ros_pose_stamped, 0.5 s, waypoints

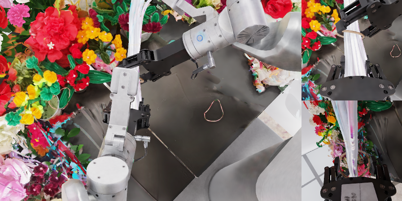R 367 48 224, 43 70 -57, -44 -39 -81, 60. L 326 102 227, 44 -55 -71, -79 -62 0, 37. Camera 162 208 962, 18 -18 -97, -71 -71 0
right_pose: {position: {x: 0.3671, y: 0.0481, z: 0.2239}, orientation: {x: -0.829, y: 0.313, z: -0.086, w: 0.455}}
right_gripper: {position: 0.0605}
left_pose: {position: {x: 0.3259, y: 0.1019, z: 0.2267}, orientation: {x: 0.832, y: -0.404, z: 0.343, w: 0.167}}
left_gripper: {position: 0.0368}

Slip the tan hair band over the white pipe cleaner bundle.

right_pose: {position: {x: 0.3648, y: 0.0438, z: 0.2239}, orientation: {x: -0.826, y: 0.319, z: -0.083, w: 0.457}}
right_gripper: {position: 0.0698}
left_pose: {position: {x: 0.3263, y: 0.1017, z: 0.2268}, orientation: {x: 0.832, y: -0.404, z: 0.343, w: 0.166}}
left_gripper: {position: 0.0000}
